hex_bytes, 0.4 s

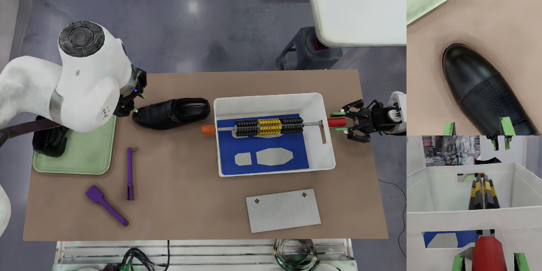R 423 746 222, -100 0 -5, -5 -3 100, 44. L -190 675 262, 0 100 7, 46 -6 89, 36. Camera 847, 0 97 23, 100 0 0

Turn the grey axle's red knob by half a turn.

8068028048008008007855CE99E7B57A98085A38F0
